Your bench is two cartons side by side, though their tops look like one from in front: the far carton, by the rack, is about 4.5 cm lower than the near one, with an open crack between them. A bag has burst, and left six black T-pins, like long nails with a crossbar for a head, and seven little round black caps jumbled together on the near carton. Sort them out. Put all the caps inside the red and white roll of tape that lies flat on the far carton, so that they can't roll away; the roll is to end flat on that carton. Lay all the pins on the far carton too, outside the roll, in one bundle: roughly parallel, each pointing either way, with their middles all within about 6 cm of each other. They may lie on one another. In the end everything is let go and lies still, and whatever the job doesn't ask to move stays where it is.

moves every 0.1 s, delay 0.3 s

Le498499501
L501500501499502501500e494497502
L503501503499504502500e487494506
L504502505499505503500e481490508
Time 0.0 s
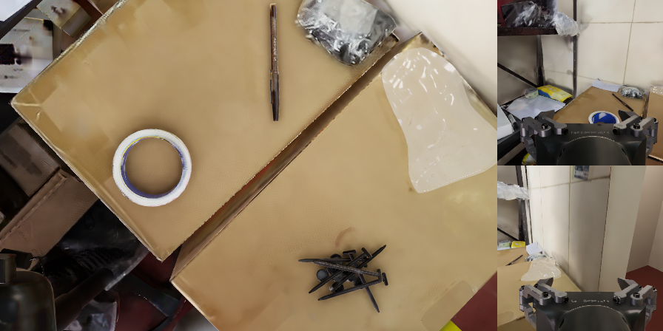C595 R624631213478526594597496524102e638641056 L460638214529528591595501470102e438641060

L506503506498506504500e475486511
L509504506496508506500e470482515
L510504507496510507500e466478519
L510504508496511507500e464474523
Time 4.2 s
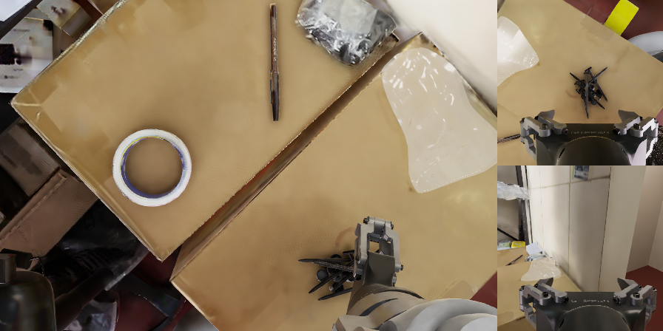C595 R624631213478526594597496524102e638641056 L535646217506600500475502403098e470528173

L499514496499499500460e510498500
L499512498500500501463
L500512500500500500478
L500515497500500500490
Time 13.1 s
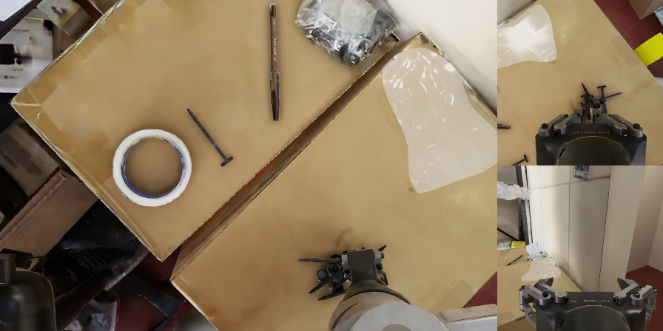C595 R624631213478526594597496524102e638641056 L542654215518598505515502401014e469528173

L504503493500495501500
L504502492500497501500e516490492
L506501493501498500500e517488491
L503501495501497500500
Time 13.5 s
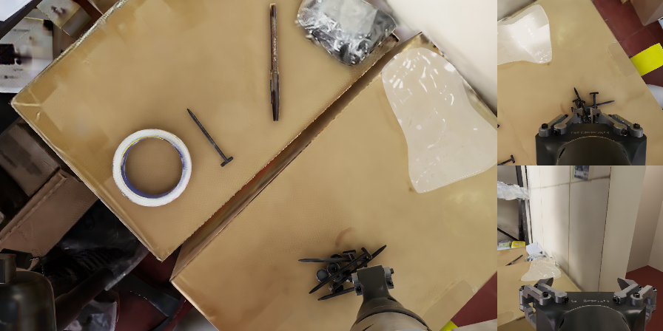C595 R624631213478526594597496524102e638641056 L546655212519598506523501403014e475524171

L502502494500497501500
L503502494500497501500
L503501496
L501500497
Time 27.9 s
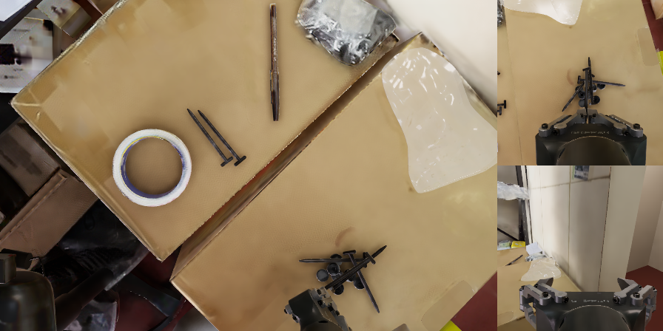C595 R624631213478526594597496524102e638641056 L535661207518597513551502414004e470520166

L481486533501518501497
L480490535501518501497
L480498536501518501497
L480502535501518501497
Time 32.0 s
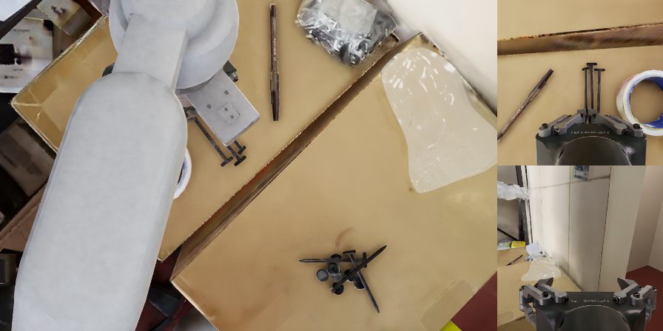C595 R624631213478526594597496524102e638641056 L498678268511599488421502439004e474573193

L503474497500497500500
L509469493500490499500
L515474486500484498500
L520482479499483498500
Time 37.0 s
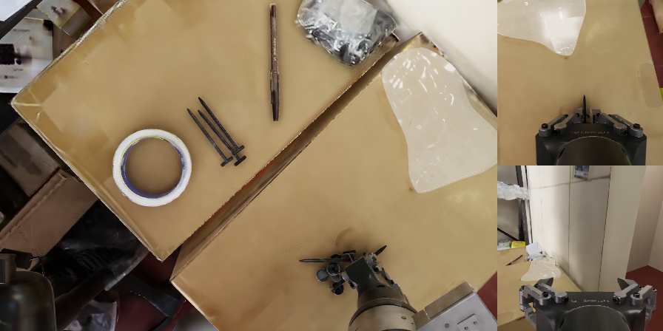C595 R624631213478526594597496524102e638641056 L551667215520597517558502419013e476531177

L499500501500499500486
L499500501500499500486
L500500500500500500492
hold
hold
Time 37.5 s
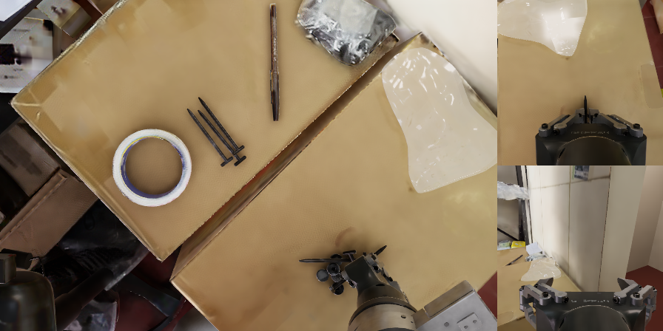C595 R624631213478526594597496524102e638641056 L551667215520597517558502419006e476531177

hold
L500489500
L499478501
L495472507501508499497
L490474511500516499497
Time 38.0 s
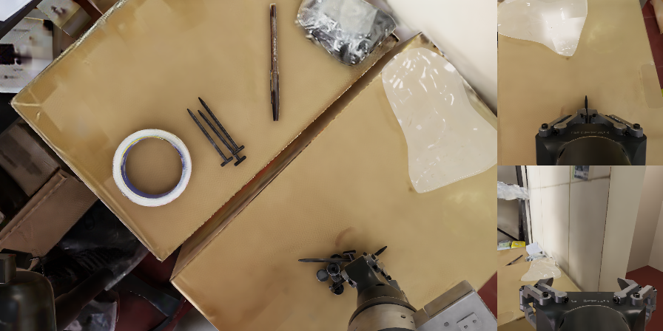C595 R624631213478526594597496524102e638641056 L551667215520597517558502419003e476531176

L484479516500517499497
L484481519500517499497e497490491
L481487519500517499497e506488492
L477489523501517500497
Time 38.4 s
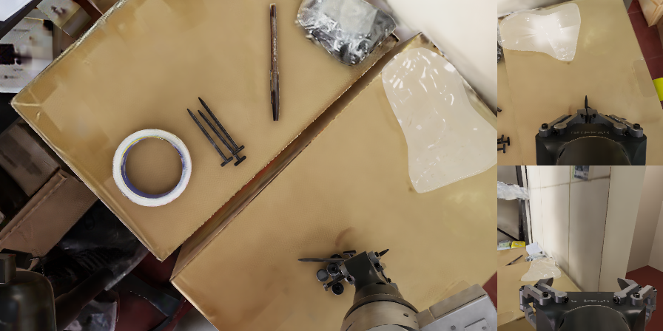C595 R624631213478526594597496524102e638641056 L547657218523597513545502411003e470528174

L476496523501517500497
L478500524501517500497
L477505522500517500497
L477506523500518499497
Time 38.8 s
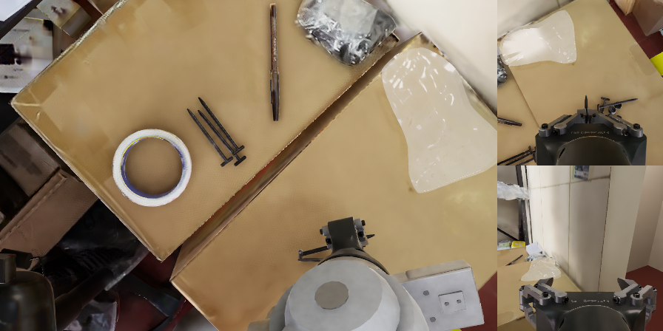C595 R624631213478526594597496524102e638641056 L539652226527596506519501402003e469527172

L477507523500518499497
L477507523500517500497
L478507523501517500497e493525515
L478508523501517500497e492528515
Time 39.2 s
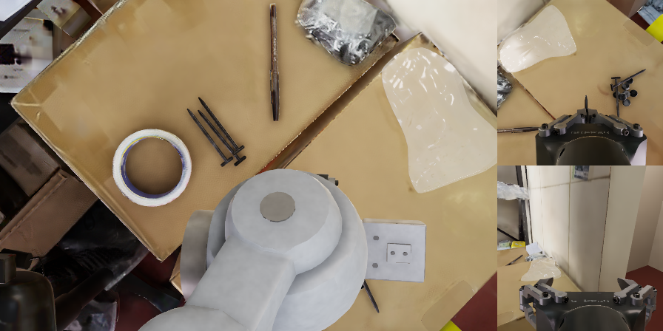C595 R624631213478526594597496524102e638641056 L530654234528596498491501400003e468532176

L481507522500517498497
L480506523500518499497
L479507524501518499497
L480508524501518499497
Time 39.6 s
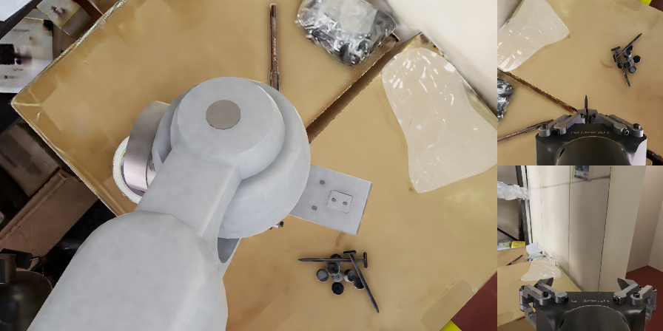C595 R624631213478526594597496524102e638641056 L520658243527596491465501406003e467542182

L480510522501518500497
L482512522501518500497
L486516519501518499497
L488520517501517499497
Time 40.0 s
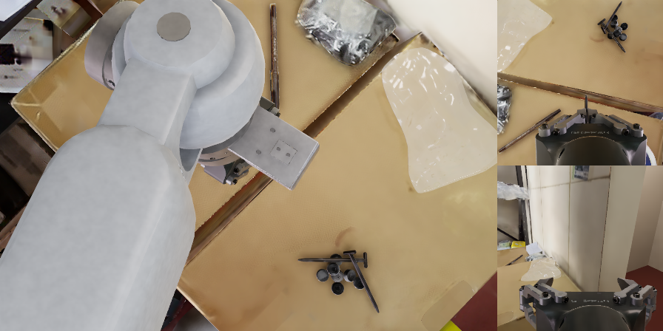C595 R624631213478526594597496524102e638641056 L510662253524595482438501421003e470555188

L493513510501509500497
L498512506e500516503
L500513504501501500497e497513502
L502517500
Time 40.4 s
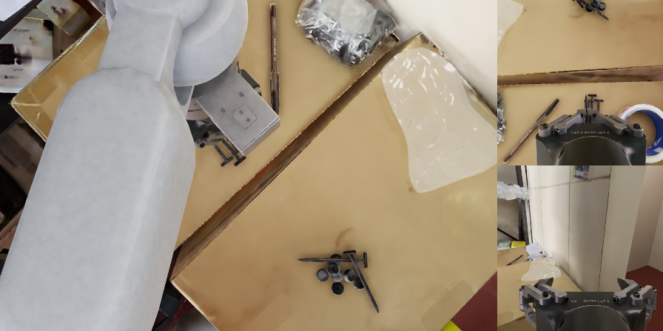C595 R624631213478526594597496524102e638641056 L506670259520595477423501437003e475568192

L501514500
L502509502
L501508501
L501508500500501500497
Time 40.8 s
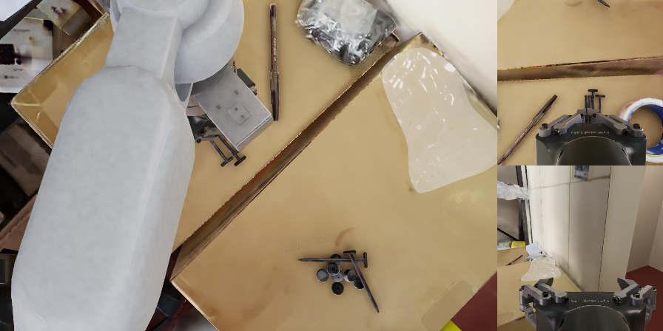C595 R624631213478526594597496524102e638641056 L505674260520595477422501437003e475573193

L500507500
L500508501
L500507501
L501504500
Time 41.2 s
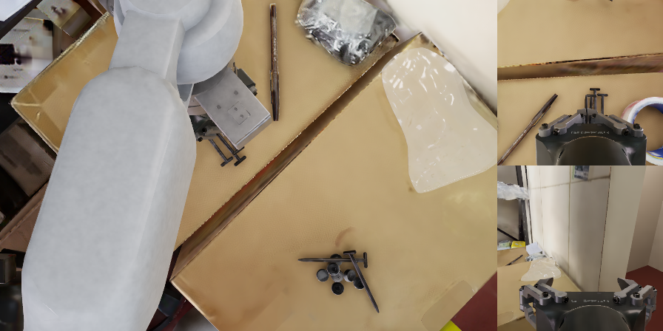C595 R624631213478526594597496524102e638641056 L506677260520595478422502438003e476575194

hold
hold
hold
L500499500501501500514
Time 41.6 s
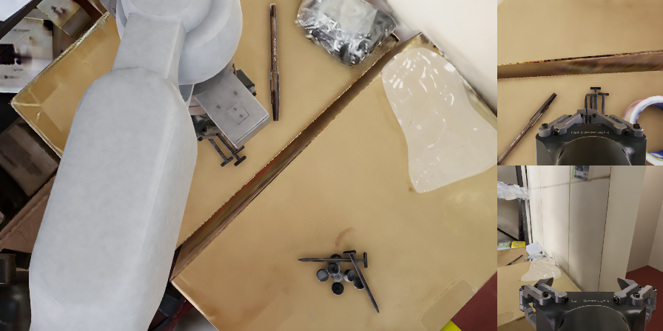C595 R624631213478526594597496524102e638641056 L506680260520595477422502438003e476577194

L500499500501501500511
L501483498500501500509
L501469497501501501500
L514460486504503502500
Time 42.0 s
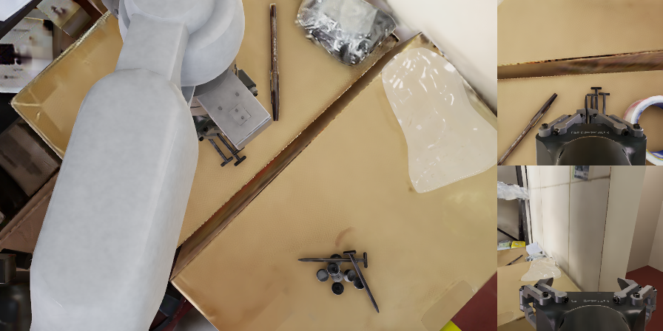C595 R624631213478526594597496524102e638641056 L506679261520595478421502438008e476575193

L525463472506505503500
L529475462504506504500
L524485463502505503500e489467487
L520487467503504503500e489475488
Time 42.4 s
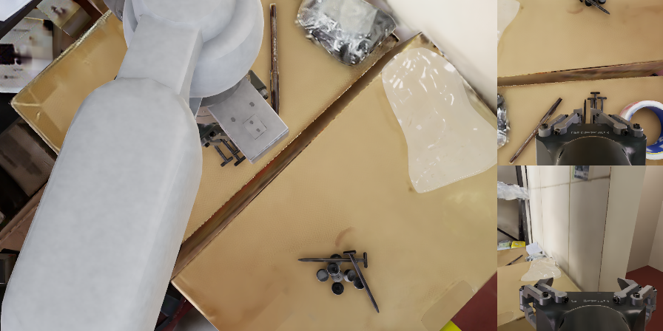C595 R624631213478526594597496524102e638641056 L509667259518597483421503439013e473563191

L517490478502503501500
L519490478502504501500
L520492476503503502500
L524488471504504503500
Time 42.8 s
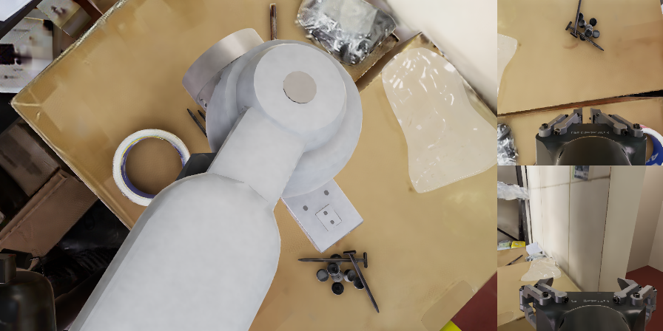C595 R624631213478526594597496524102e638641056 L517659247512598487417502444013e470548186

L517492479503503502500
L517498478503503501500e496494496
L520501475504503502500e496496497
L528500467503505502500
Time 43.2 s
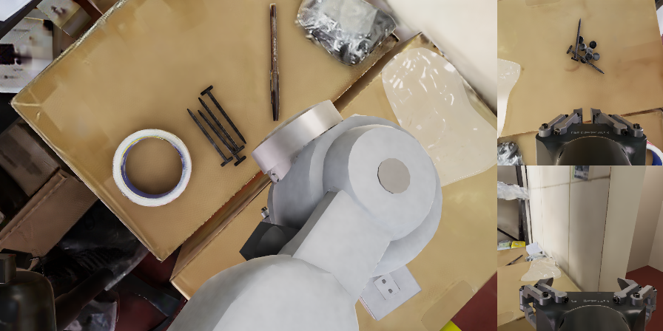C595 R624631213478526594597496524102e638641056 L526654238508599491415502447013e471540182

L519499477502504501500
L517501479503503501500
L519503477504503502500e502500500
L524503470504505503500e504503502
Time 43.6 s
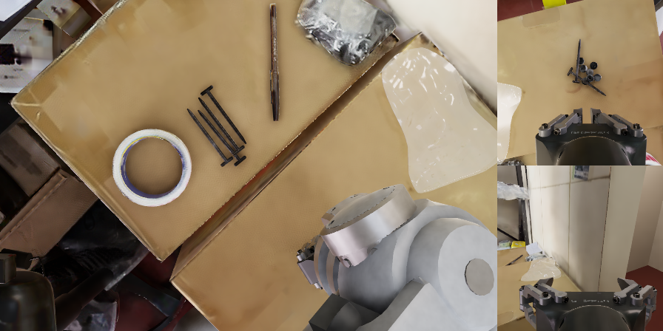C595 R624631213478526594597496524102e638641056 L533655228505600495413502451013e472537181

L519503476502503501500
L515502481502503501500
L513502484502502501500
L514501484502503501500e501507504
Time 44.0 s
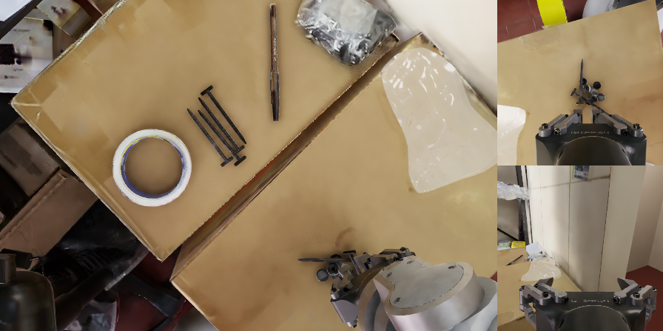C595 R624631213478526594597496524102e638641056 L539655221502600500412502453013e473537181

L510501488502502501500e497511506
L509502488
L507500491501502500500
L507500493
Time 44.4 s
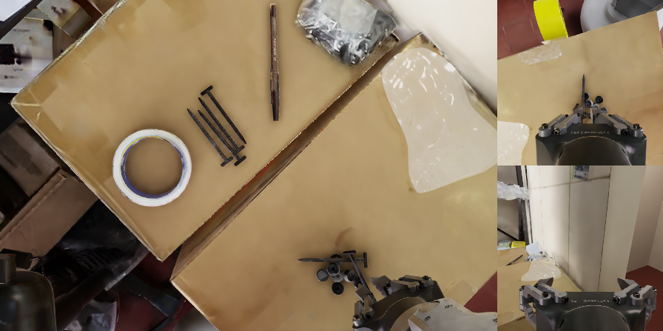C595 R624631213478526594597496524102e638641056 L544656216500600502411501455013e476537181

L507500493502501500500e498509505
L507500494e496511506
L506501491500502500500
L504500495
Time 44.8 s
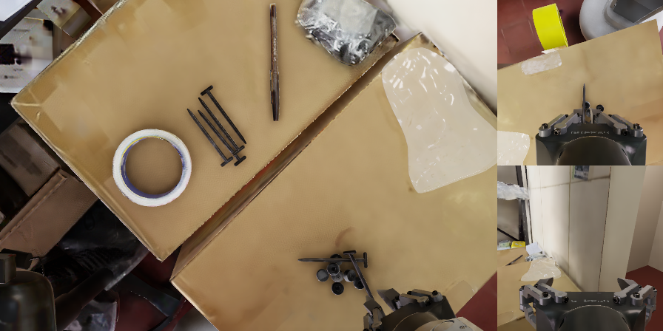C595 R624631213478526594597496524102e638641056 L546656213499600503410501456013e476539182

L503500498
Le498504502
Le497504502
hold
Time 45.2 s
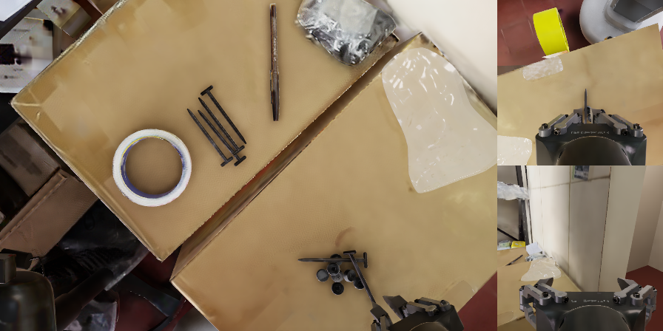C595 R624631213478526594597496524102e638641056 L548656211499600504410501457013e476542184

hold
hold
hold
hold
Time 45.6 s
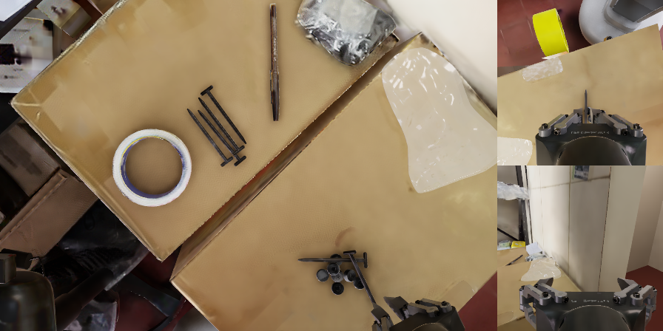C595 R624631213478526594597496524102e638641056 L548656211499600504409501458013e476543184

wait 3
L499509500
L499515500
L498518498
L498515499
L498512499e497516507
L498510500e495517507
L500509498
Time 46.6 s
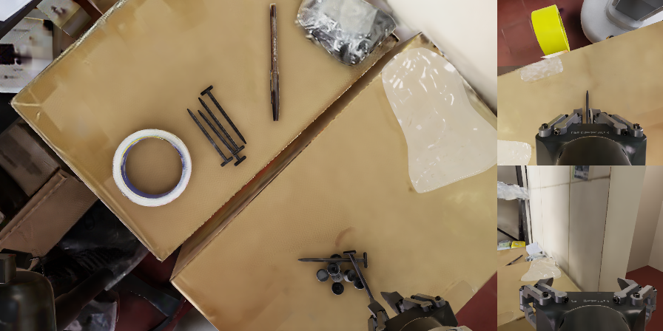C595 R624631213478526594597496524102e638641056 L549661211500600505409502458013e475545185

L500507499
L500507500
L499507500
L499505500e497510503
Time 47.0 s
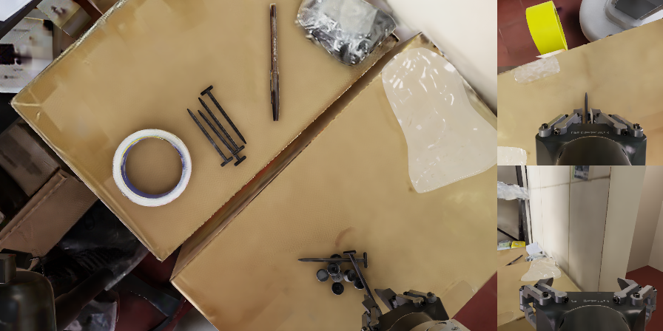C595 R624631213478526594597496524102e638641056 L548665211499600504409501458013e475550187

L499503500e497508503
hold
hold
L500500500500499500486
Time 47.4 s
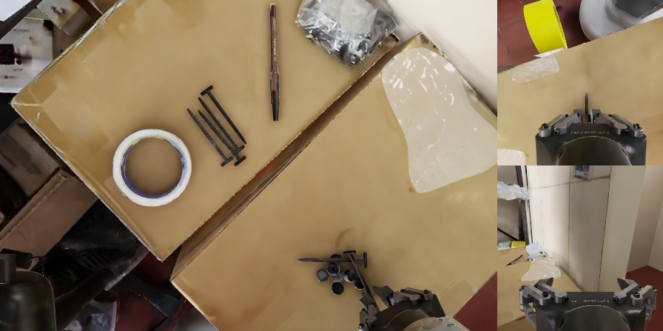C595 R624631213478526594597496524102e638641056 L548667211499600505409501458013e474552188

L500500500500499500486
L500500500500500500492
hold
hold
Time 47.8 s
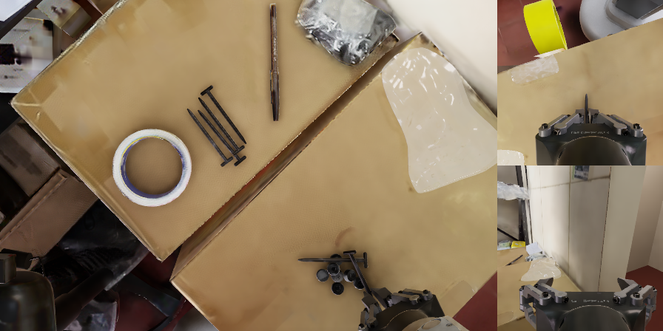C595 R624631213478526594597496524102e638641056 L548667211499600505410501457006e474553188

hold
L499488501
L498475502
L488466517501498500497
L477465529500496500497
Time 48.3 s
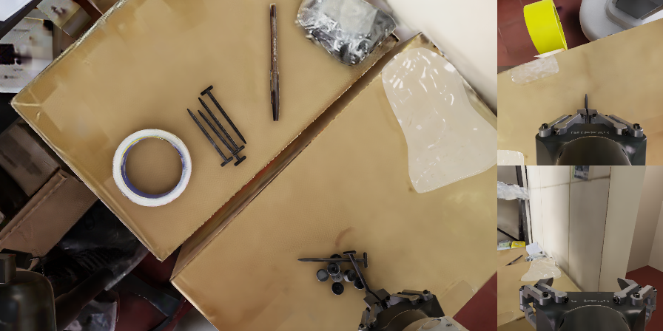C595 R624631213478526594597496524102e638641056 L548667211499600504410501457003e474552188

L473476535500495499497
L475488532500496499497
L475495528500496500497
L482497521500497500497e497492495
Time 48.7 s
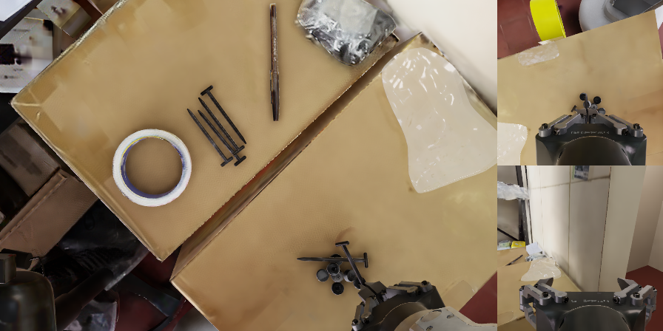C595 R624631213478526594597496524102e638641056 L542654218499600504411501455003e468548185

L482502521500497500497e500493497
L478505526
L475507529500496501497
L481506521499496500497
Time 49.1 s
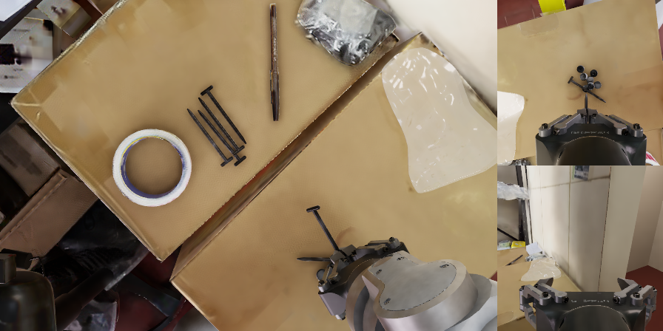C595 R624631213478526594597496524102e638641056 L534652227500600503413502451003e464547184

L482506521
L478508525500497500497e501501501
L474510529500496501497e502502501
L480506522500497501497
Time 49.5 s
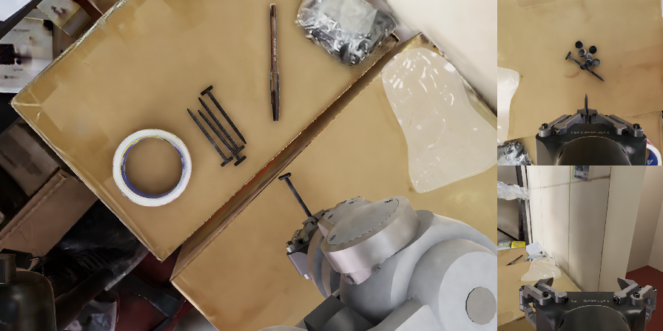C595 R624631213478526594597496524102e638641056 L526654237500600503414502448003e462548184

L482506522500497500497
L478508524500497500497
L473510529500496501497
L481506522500497501497e505504503
